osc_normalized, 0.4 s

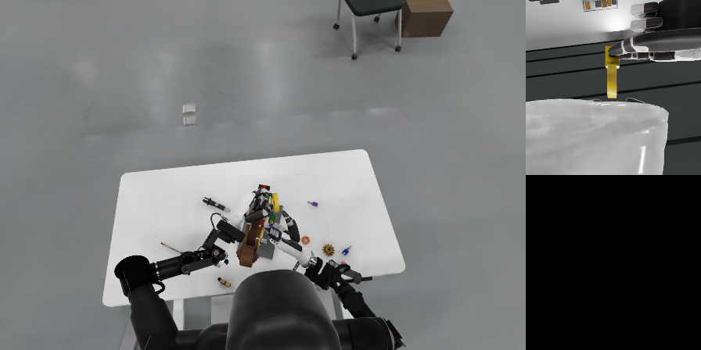R 345 -55 392, 97 5 24, -7 99 9, 27, tips -58 131 185, -66 177 196, -55 135 143, -77 133 138, -98 136 136. L 405 -49 358, -2 -100 7, 83 2 55, 16, tips 24 137 190, 29 173 201, 30 137 150, 52 135 148, 72 138 148. Camera 2 -7 1229, 50 -1 -87, -6 -100 -2

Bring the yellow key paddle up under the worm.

[0.155, 0.003, 0.041, 0.005, -0.012, 0.015, 0.43, 0.000, 0.000, 0.000, 0.000, 0.000, 0.000, 0.000, 0.000, 0.000, 0.000, 0.000, 0.000, 0.000, 0.000, 0.000, 0.000, 0.000, 0.000, 0.000, 0.000, 0.000, 1.00, 0.000, 0.000, 0.000, 0.000, 0.000, 0.000, 0.000, 0.000, 0.000, 0.000, 0.000, 0.000, 0.000, 0.000, 0.000]
